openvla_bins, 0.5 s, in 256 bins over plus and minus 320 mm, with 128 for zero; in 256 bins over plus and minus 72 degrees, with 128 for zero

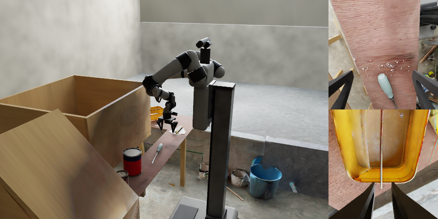R -49 -72 2450, 0 94 35, -47 -31 83, 25. L 21 139 2014, 2 94 35, 85 17 -50, 89. Camera 919, 0 -94 -34

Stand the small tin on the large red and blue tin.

128 128 128 128 128 128 75 105 138 78 128 136 130 255
